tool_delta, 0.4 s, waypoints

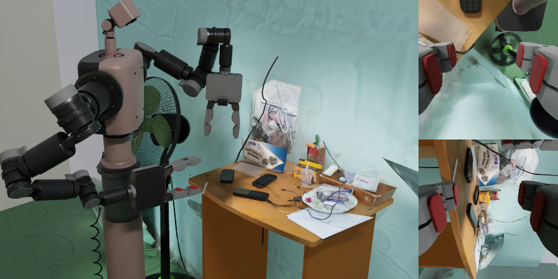R -47 765 1710, 81 3 58, 4 -100 -1, 106. L 52 706 1999, -4 100 2, -99 -4 14, 106. Camera 842, 0 34 94, 100 0 0

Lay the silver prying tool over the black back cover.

R500474500498496501500 L500500500500500500499
